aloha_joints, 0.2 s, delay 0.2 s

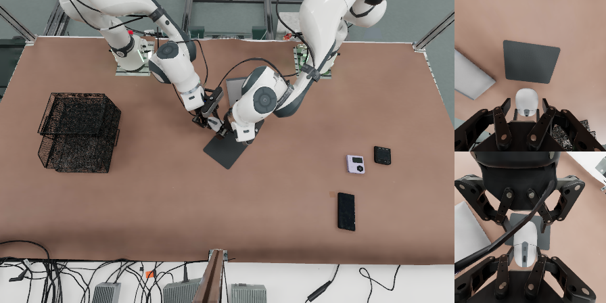R joints 24 19 23 -125 -8 165 -8, 442 -40 149, 20 33 -92, 86 -51 0, 55. L joints -34 32 -9 -95 -24 128 -88, 469 4 158, -20 -34 -92, 86 -50 0, 76. Camera 837 26 931, -32 0 -95, -1 100 0
[-0.585, 0.557, -0.151, -1.663, -0.426, 2.241, -1.529, 0.87, 0.423, 0.327, 0.402, -2.185, -0.142, 2.881, -0.142, 0.63]

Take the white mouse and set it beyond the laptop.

[-0.557, 0.504, -0.143, -1.666, -0.413, 2.177, -1.527, 1.00, 0.417, 0.324, 0.405, -2.185, -0.141, 2.883, -0.146, 0.17]
